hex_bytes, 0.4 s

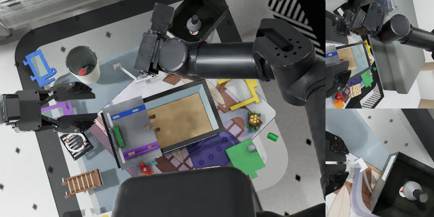R -11 1125 383, 8 97 25, 96 -1 -26, 4. L -155 852 190, 87 45 18, 12 15 -98, 31. Camera 1174, 0 98 21, 100 0 0

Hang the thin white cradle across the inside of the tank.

7E38007548A67CF785FFF8008008008008008009E2
